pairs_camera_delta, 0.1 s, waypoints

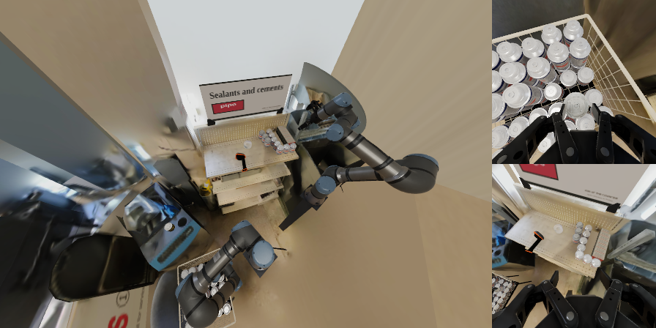R 406 -269 991, -32 20 93, 77 -51 37, 87. L -332 991 1246, -34 54 77, 2 -81 58, 60. Camera 1072, 0 -58 -81

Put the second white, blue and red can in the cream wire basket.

R: position x=-1 y=+0 z=-1 | L: position x=+4 y=-83 z=-34 rotation rx=+0.1 ry=+2.8 rz=+4.7 grip=-1
